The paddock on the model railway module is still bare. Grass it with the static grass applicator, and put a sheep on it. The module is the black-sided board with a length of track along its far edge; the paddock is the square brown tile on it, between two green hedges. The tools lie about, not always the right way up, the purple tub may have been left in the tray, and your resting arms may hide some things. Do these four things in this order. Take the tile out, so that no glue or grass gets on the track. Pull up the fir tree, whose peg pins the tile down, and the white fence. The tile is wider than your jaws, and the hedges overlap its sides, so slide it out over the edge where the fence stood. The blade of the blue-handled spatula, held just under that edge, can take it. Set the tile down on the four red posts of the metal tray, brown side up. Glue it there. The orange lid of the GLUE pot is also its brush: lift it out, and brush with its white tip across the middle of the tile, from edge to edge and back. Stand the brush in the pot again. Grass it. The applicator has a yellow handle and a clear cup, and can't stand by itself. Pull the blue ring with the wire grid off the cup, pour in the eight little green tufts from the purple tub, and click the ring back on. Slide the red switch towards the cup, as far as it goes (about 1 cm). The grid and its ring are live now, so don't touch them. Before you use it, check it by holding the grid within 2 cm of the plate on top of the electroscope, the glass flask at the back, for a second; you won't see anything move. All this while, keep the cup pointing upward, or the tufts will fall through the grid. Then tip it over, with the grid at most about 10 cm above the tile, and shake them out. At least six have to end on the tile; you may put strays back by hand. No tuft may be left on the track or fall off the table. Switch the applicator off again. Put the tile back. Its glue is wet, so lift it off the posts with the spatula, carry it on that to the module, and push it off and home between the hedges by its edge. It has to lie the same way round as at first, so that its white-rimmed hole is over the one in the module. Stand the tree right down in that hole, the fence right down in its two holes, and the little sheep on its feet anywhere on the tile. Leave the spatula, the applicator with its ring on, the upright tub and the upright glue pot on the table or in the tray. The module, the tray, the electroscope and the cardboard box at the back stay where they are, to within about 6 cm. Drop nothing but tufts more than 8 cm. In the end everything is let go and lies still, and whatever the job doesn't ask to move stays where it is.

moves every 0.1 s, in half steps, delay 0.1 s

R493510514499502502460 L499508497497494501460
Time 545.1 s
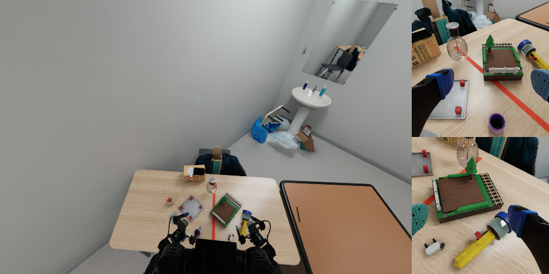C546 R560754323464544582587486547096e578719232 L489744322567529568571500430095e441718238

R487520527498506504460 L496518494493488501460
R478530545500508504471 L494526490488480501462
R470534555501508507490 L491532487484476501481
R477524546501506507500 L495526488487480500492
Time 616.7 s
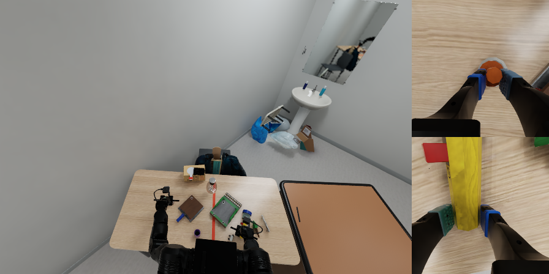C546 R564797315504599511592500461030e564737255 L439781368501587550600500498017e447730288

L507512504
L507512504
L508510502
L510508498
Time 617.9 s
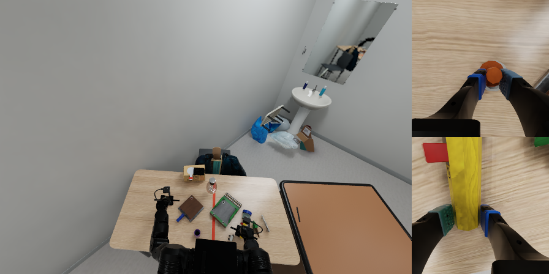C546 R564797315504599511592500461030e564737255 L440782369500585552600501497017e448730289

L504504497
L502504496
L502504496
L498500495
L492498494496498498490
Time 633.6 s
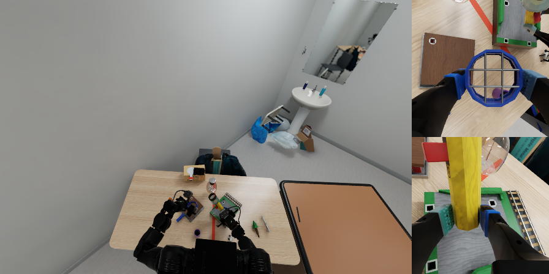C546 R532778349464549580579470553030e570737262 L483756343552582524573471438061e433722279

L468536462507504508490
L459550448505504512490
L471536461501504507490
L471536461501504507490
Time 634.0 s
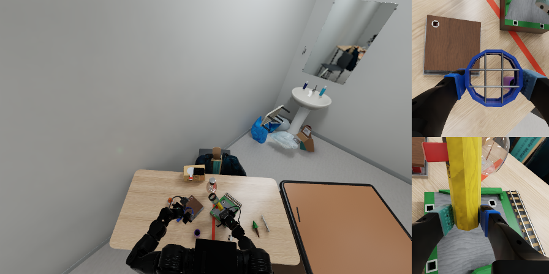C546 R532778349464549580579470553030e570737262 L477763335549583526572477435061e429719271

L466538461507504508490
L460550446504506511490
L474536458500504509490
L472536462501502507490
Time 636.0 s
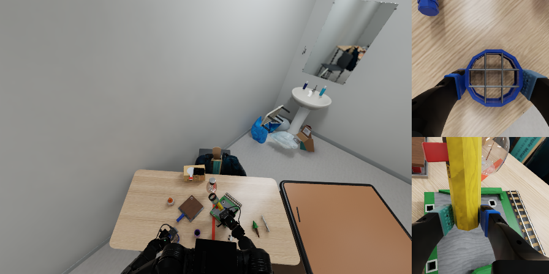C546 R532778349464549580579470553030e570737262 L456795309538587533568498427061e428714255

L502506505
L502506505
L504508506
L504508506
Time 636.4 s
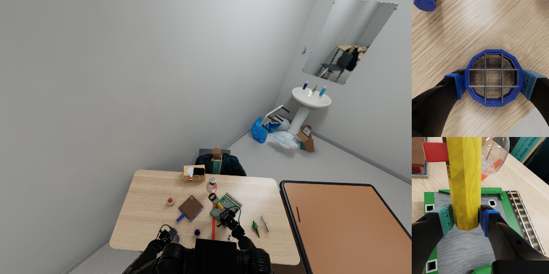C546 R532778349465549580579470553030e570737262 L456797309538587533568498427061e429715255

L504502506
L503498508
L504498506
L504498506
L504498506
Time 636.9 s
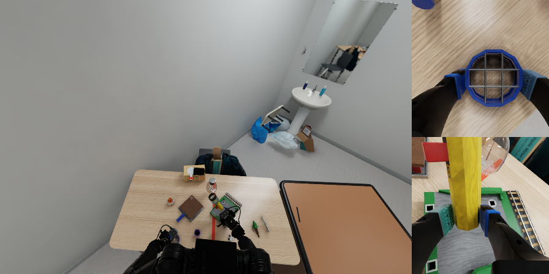C546 R532778349465549580579470553030e570737262 L456798309538586533568498427061e429716255

L503500504
hold
hold
hold
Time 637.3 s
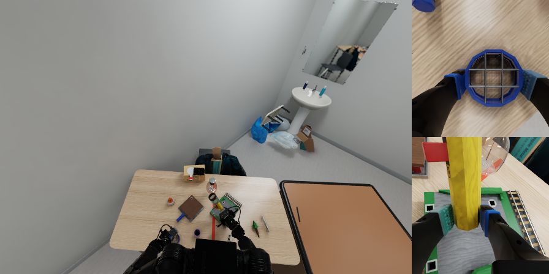C546 R532778349465549580579470553030e570737262 L457797310538586534568499427061e429716256

L500500500502500501523
L500500500502500501523
L501500498500500500521
L500500500500500500505
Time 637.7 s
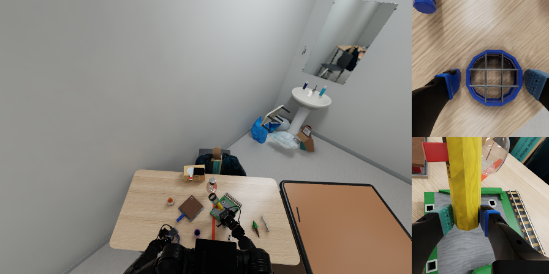C546 R532778349465549580579470553030e570737262 L457797310538586534568499427081e429716255

hold
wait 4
L493486496
L485472495502498501500
L481460488502500501500
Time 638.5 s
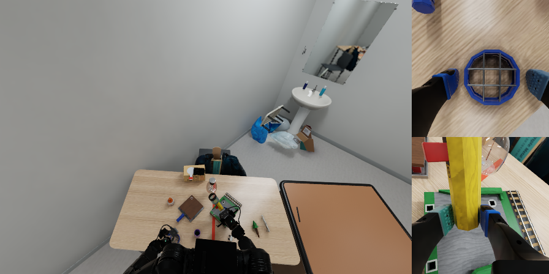C546 R532778349465549580579470553030e570737262 L456795309538585535569499427083e428714255

L485456481503502499500
L509464482506506492500
L528472485510506489500
L551488496515506483500
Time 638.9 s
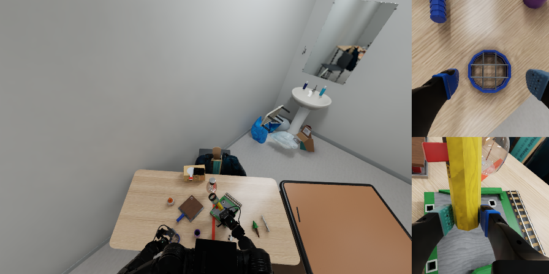C546 R532778349465549580579470553030e570737262 L458788307543581539568499427083e426710253

L567502505518506478500
L552506508513502482500
L553504515515502483500
L560504519519504480500
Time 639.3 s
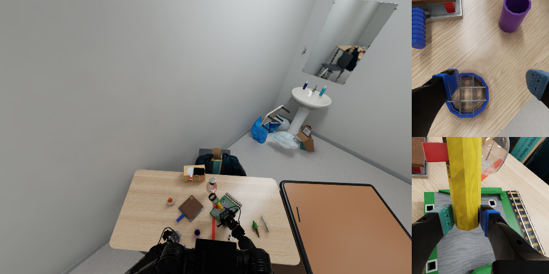C546 R532778349465549580579470553030e570737262 L468788308554571546565500424083e429714252

L557504515516502481500
L548504515514502485500
L540502513511502487500
L535502511510502489500
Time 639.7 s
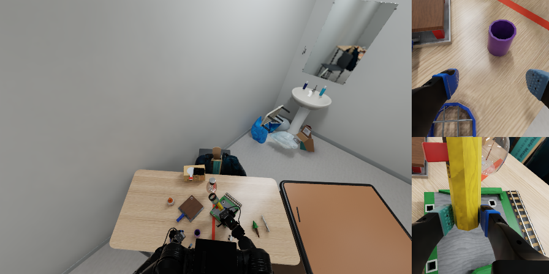C546 R532778349465549580579470553030e570737262 L478789310563560550563500422083e433720252

L528500512509502491500
L522502509506500492500
L518502509505500494500
L515502505504500496500
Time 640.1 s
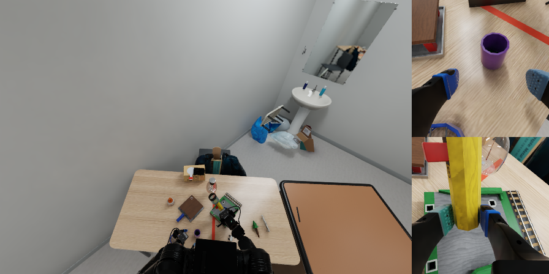C546 R532778349465549580579470553030e570737262 L483789311566554552562500422083e436723253

L514500507506500496500
L515500505506502496500
L515502505504502496500
L508502506
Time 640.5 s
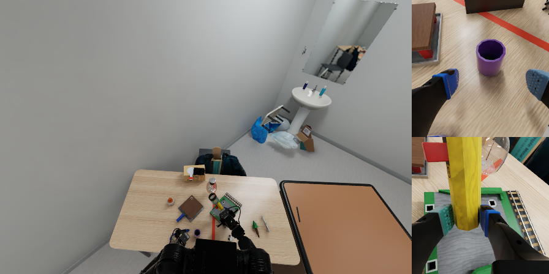C546 R532778349465549580579470553030e570737262 L486789312568550553561500421083e438725253

L503500504
hold
hold
hold
L504504504500504500480
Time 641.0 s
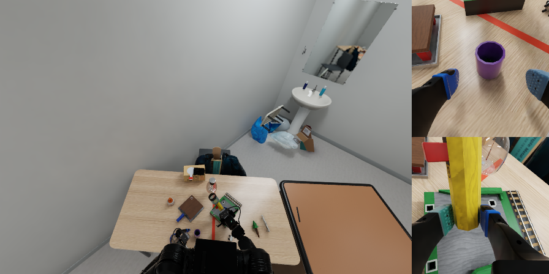C546 R532778349465549580579470553030e570737262 L486789312568549554561500421083e439726254

L510508507501508498480
L516514517501510498488
L519516521500510500500
L513510518500508500500
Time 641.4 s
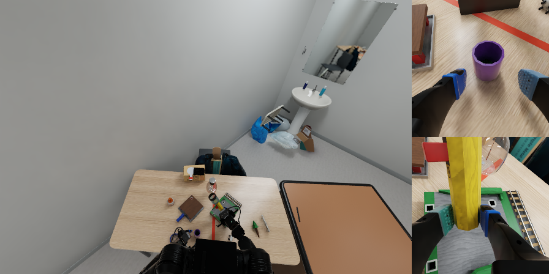C546 R532778349465549580579470553030e570737262 L489792313572550549556500417064e440728256

L512508517
L513510513
L514508512503502499500
L513508511
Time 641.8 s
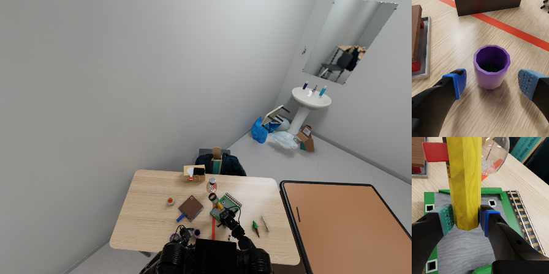C546 R532778349465549580579470553030e570737262 L491794316573549547554500416064e442730259

L507506508
L509504509
L509508509499500502500
L508508511
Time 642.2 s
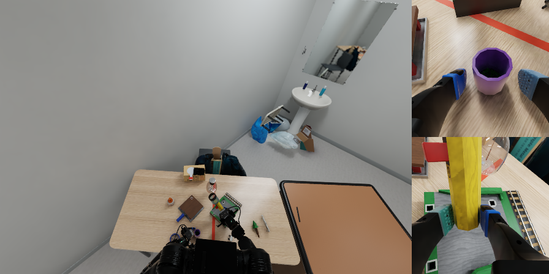C546 R532778349465549580579470553030e570737262 L493795317573549547554500416064e443731261

L504504506
L501502503
hold
hold
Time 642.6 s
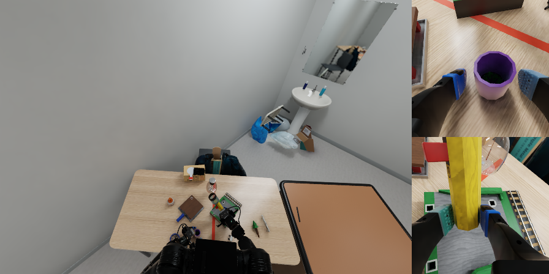C546 R532778349465549580579470553030e570737262 L494795318573549548554501416064e444732261

L500502500499500502460
L500502500499500502460
L502500501500500500460
L500500500500500500462
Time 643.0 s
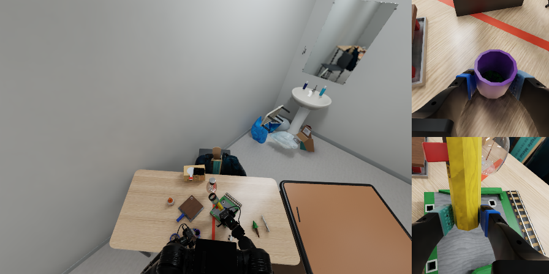C546 R532778349465549580579470553030e570737262 L493795318573550547554500416039e444732261

L500500500500500500462
L500500500500500500462
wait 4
R493498492497498505490 L497486501
R486496484494498513490 L496472500
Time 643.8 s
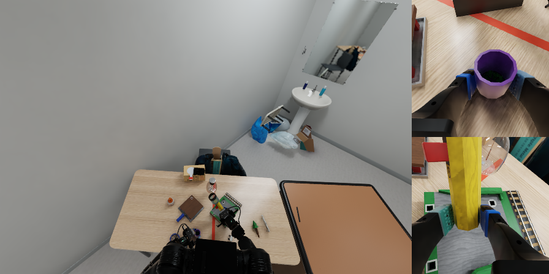C546 R532777349464549580579471553030e570737262 L494795318573550547554501416039e444732261

R470490476489494521490 L492456507
R458488468486490524490 L488452514502502501490
R454484468487488525490 L488450537508506502490
R455486469487490525490 L487454552511508505490
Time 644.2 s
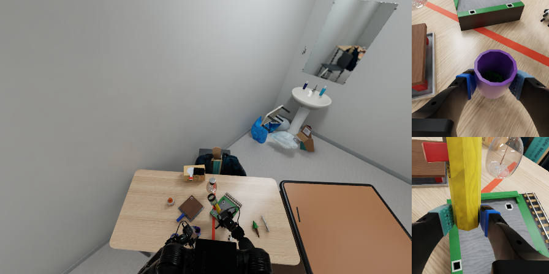C546 R524775343452548573579488560030e570736260 L494786320574549546552501415039e440729261

R464490473489492521490 L486462555511506505490
R462490472489490521490 L487464567512508504490
R458488472487488522490 L485472571511512505490
R456488471487490521490 L481472578514510507490
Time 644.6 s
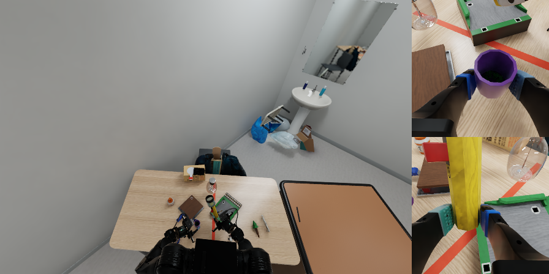C546 R517773338440546566576505565030e570736258 L492780332576548544546508412039e438728267

R458486472489490521490 L486472578515510505490
R457488470488490523490 L490468578513510504490e495488569
R457488470489490521490 L490466582513508504490e497484572
R470492479493492514490 L488474555512506504490
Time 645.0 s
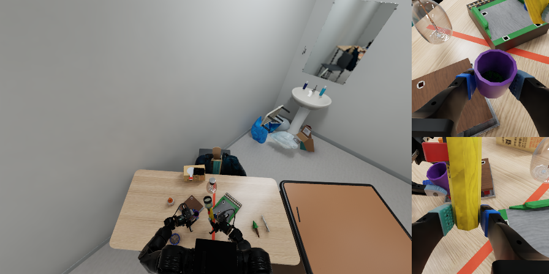C546 R511771334432542560571519567030e568737257 L491777343577548541540515409039e439728277

R470494476490492515490 L487468556513508504490
R461492471487490521490 L491466558514514507490
R460492469487490521490 L494460562515510505490
R460492469487490522490 L499446560521512504490e497470555
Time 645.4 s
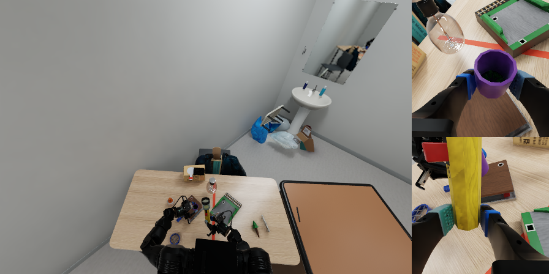C546 R504769329423536553564533570030e567737257 L488770355578547540532525409039e439724287

R456490467486488524490 L503444553523520507490e496462558
R466492474491490518490 L495456542518514509490
R474494480494494513490 L495446547521514508490
R478494482494494513490e507500508 L504442540525520508490
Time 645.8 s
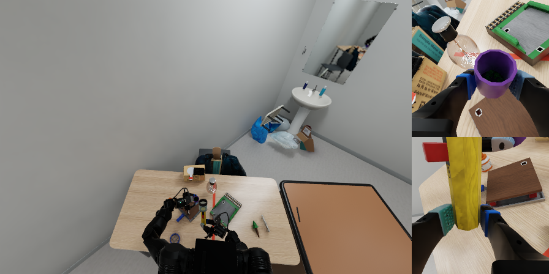C546 R499767325417531547556544570030e565738256 L490763361581546536520536409039e439720295

R479494483495494511490e511498510 L503452535520514505490
R491500491 L509448536521514504490e504466538
L508446538522520509490e509458545
L505450534519516507490
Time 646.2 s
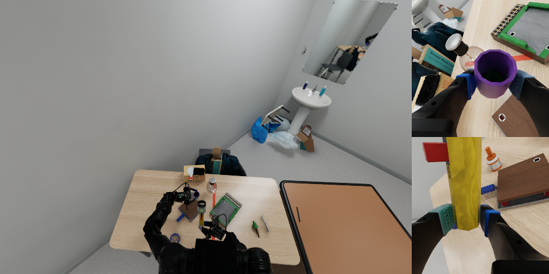C546 R496766322414528544552550570030e566737257 L491754367583547530504549413039e440715302

L509440527522514504490
L515438510527522509490
Re513498511 L522434487527524509490
Re514498512 L524432470525520508490
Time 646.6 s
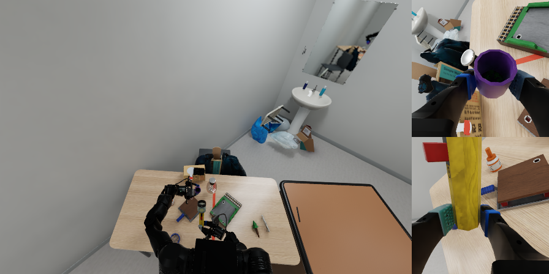C546 R496766323414527544552550570030e566737257 L494745369584547527492561421039e440710306

L514456467517514506490
L513466466512510504490
L512472468511508505490e474478485
L513472464510510503490e476476486
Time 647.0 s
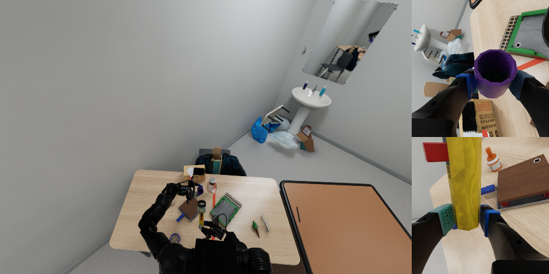C546 R496766322414527544551549570030e567737258 L499735362585547524481570431039e435706303

L507480472509508504490
L505480480508506502490
L505484485506504501490
L502488487506502501490
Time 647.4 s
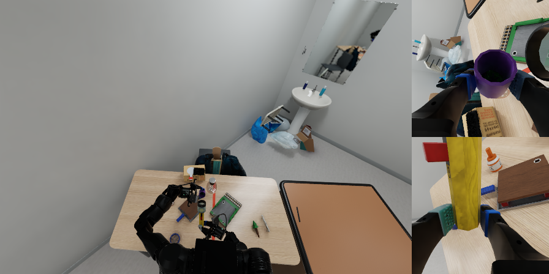C546 R496766323414527544551550570030e568737258 L501733357585549521475572435039e432704301

Re511498510 L501488489504502500490
Re511498510 L503488490504502502490
L504490488
L504486488504502500490
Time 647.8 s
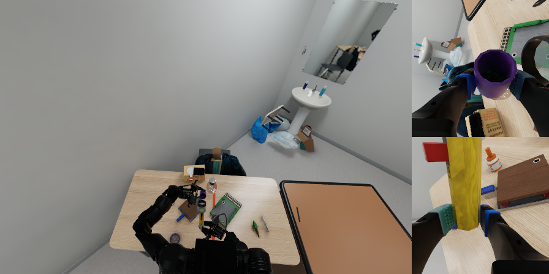C546 R496766323414527544552549570030e569737259 L502731354584549521473573438039e431703300

L501490494
L498496499
L497498501
L495498502
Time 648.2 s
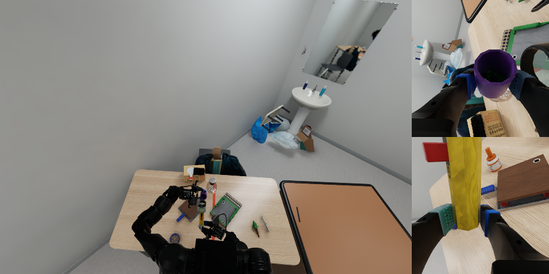C546 R496766322414527544551549570030e569737259 L503730353585549521472574439039e431703300

L495498502
hold
hold
hold
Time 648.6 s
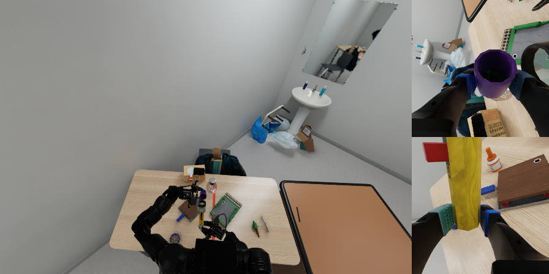C546 R496766323414527544551550570030e569737259 L502730353585549521472574439039e430703299

hold
L500502500505502503490
L498504499513502506490
L497504496521504508490
L497504496527506509490
L496502496532506512490
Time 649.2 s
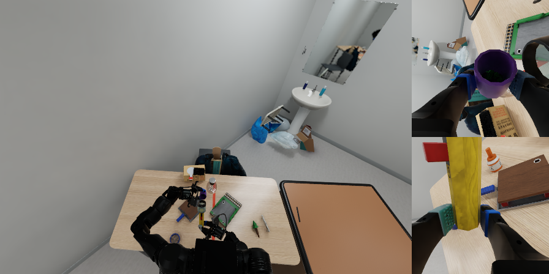C546 R496766323414527544551550570030e569737259 L502729354583549527468581451039e429702298

L496504494534506513490
L496502494534508513490
L496504496534508513490
L496502496534506513490
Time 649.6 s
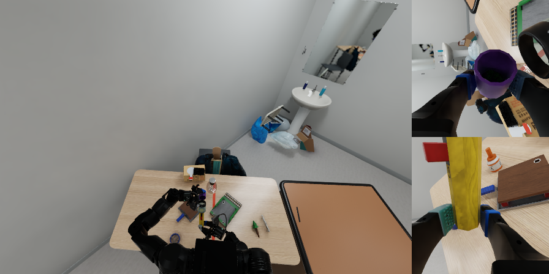C546 R496766323414527544551550570030e569737259 L501729354580548536459588475039e428701296

L497502492532504512490
L500502491530504511490
L500504491529502510490e493508483
L500504491526500511490e495508484
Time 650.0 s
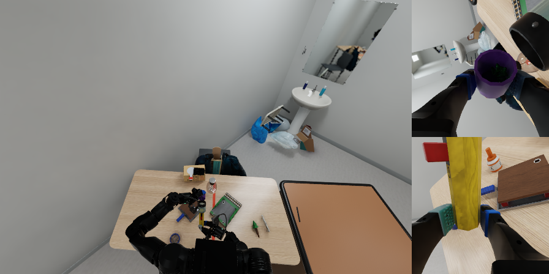C546 R496766323414527544551550570030e569737259 L500729353578545544452588494039e426701294

L500502491527500509490
L500502491526502511490
L500502491526500511490
L502500492525500508490
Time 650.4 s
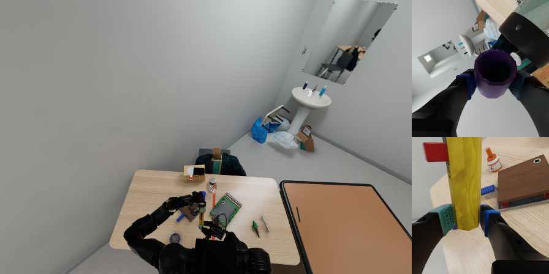C546 R496766323414527544551550570030e569737259 L500728353574541553446583511039e425701291

L501504489522500509490
L500504491522498509490
L501502489521498508490
L502502487519500507490
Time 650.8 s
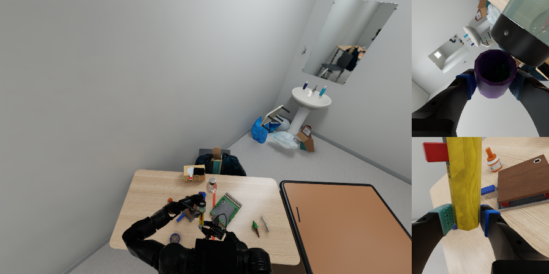C546 R496766323414527544551550570030e569737259 L500728352570534562440576526039e424701289

L501504489519498507490
L500504491519496507490
L500506491518496509490
L500506491518498509490e501512489
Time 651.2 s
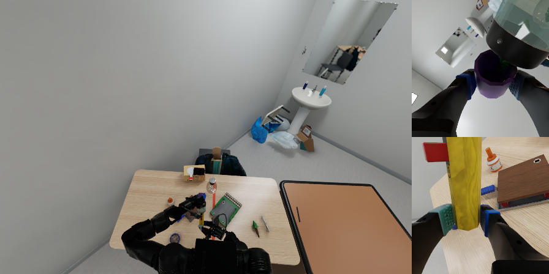C546 R496766323414527544551550570030e569737260 L500727351568529568436569535039e423701287

L500504491517498506490e501512489
L503504490516496504490
L507506490513498504490
L507504490512500504490
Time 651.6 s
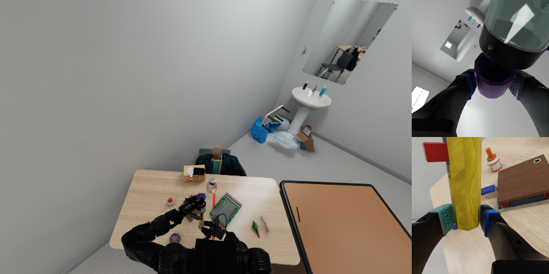C546 R496766323414527544551550570030e569737260 L499727350564522574431559542039e423702286

L506504492508500502490
L508504493
L506504496
L506502496
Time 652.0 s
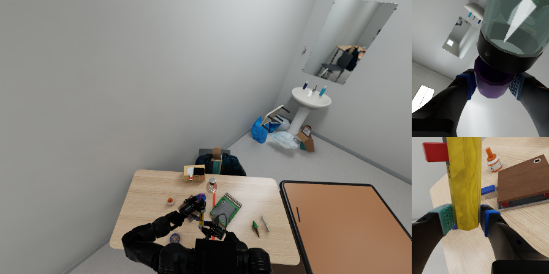C546 R496766323414527544551550570030e569737260 L499728350564520575431557544039e423703286

L504502497
L504502497
L504502497
hold
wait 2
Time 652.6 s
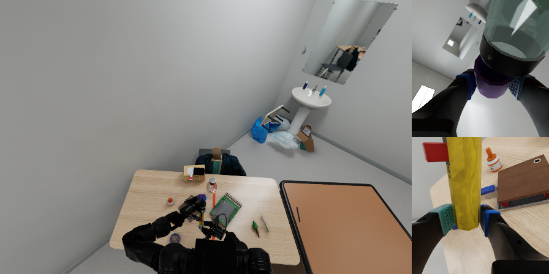C546 R496766323414527544551550570030e569737260 L500728350564520574431557544039e423703286

hold
L499496506495502497490
L500490513489502495490
L499486520481504493490
L498482526476504490490
L494484530472502488490
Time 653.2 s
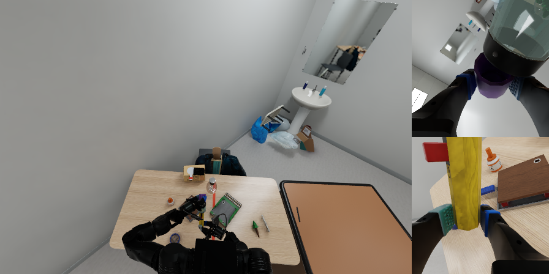C546 R496766323414527544551550570030e569737260 L501728351567528568435566537039e424703287

L490486533470502487490
L484490532470498485490
L478492531472494484490
R511490501 L465506529470490483490
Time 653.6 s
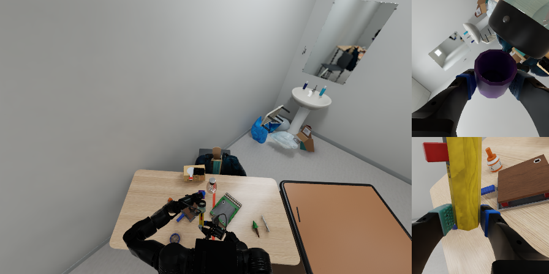C546 R496766323414527544551550570030e569737259 L499727355570535562441578522039e425703289

R522480504501502498490 L454516529470484483490
R532466503 L453520528469482482490
R536458500 L457522523470484480490
R530462497 L459524520469484482490
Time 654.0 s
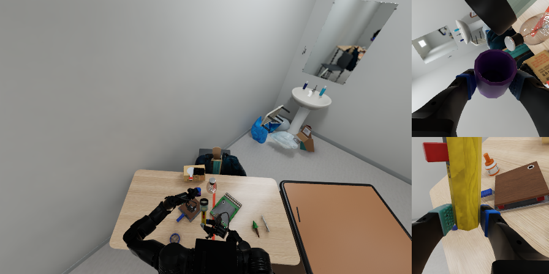C546 R501760323415527544552549570030e573735259 L491731360570539560453588496039e425703289

R526468497 L463526515469484482490
R514484498 L468528506470484483490
R507494499 L472534497470484483490
L479542485469484482490
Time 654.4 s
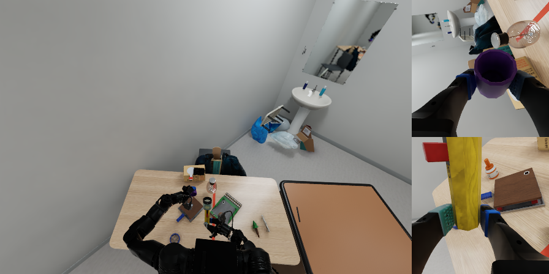C546 R504756323415528544552548570030e577733258 L486735362569543559464590476039e425703289

L483546480467484481490
L486548475466484483490
L485546477468482484490
L487546476469484482490
